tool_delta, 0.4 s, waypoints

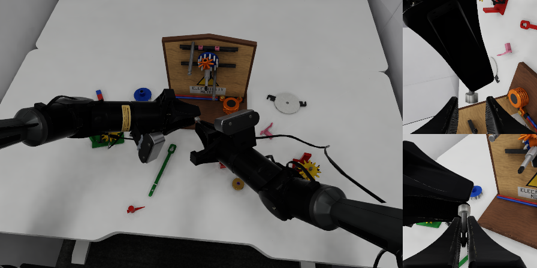R 1 506 307, -60 32 74, 80 30 52, 4. L -21 497 331, 89 38 27, -38 92 -5, 23. Camera 702, 0 87 50, 100 0 0

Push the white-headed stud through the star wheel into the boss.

R500500500500500500496 L499500509500500500499
